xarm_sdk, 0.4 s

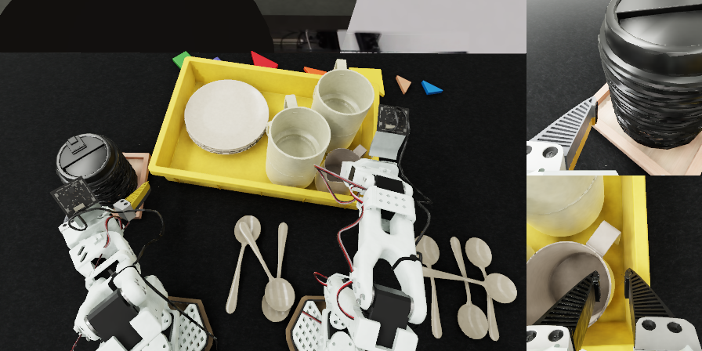R 219 -187 80, 56 -14 -81, -18 -98 5, 12. L 170 252 57, 67 60 -44, 60 -79 -15, 97. Camera -14 -1 559, 42 -3 -91, -1 -100 3
right.set_servo_cartesian([219.3, -186.9, 79.6, 176.4, -35.5, -8.1])
right.set_gripper_position(93)
left.set_servo_cartesian([169.6, 252.5, 56.6, -161.1, -62.0, 20.6])
left.set_gripper_position(749)

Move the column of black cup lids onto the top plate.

right.set_servo_cartesian([208.3, -203.3, 110.2, 178.3, -33.1, -13.6])
right.set_gripper_position(167)
left.set_servo_cartesian([185.6, 262.6, 39.4, -154.1, -68.4, 14.0])
